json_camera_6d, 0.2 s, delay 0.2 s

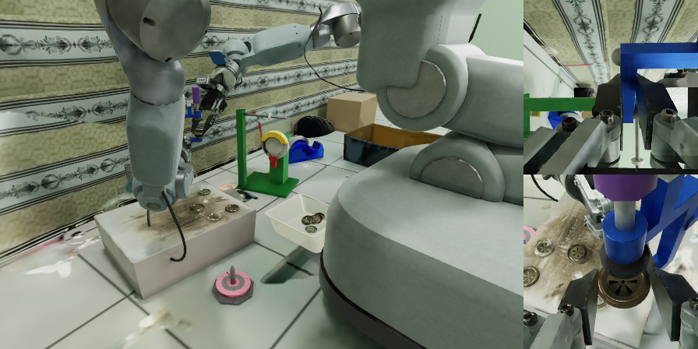R -180 -128 883, -32 87 -38, -91 -17 38, 36. L -207 -98 885, -1 -40 92, 1 -92 -40, 10. Camera 518, 0 -92 -40
{"right": {"position": [-0.180, -0.128, 0.883], "rotation": [-0.268, -0.470, -0.841, -0.908, -0.168, 0.383], "gripper": 0.036}, "left": {"position": [-0.207, -0.098, 0.885], "rotation": [-1.000, -0.003, -0.008, 0.006, -0.917, -0.399], "gripper": 0.010}}

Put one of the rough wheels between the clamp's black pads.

{"right": {"position": [-0.179, -0.121, 0.886], "rotation": [-0.269, -0.475, -0.838, -0.908, -0.166, 0.385], "gripper": 0.051}, "left": {"position": [-0.207, -0.097, 0.885], "rotation": [-1.000, -0.003, -0.008, 0.006, -0.917, -0.399], "gripper": 0.000}}
